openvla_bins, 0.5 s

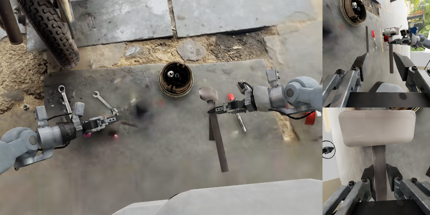R 177 16 1029, -82 21 52, 55 8 83, 24. L -136 36 944, 84 -22 49, 46 -19 -87, 47. Camera 1192, 0 -27 -96

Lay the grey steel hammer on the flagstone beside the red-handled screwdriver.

167 121 142 141 171 113 0 95 135 115 140 99 116 116
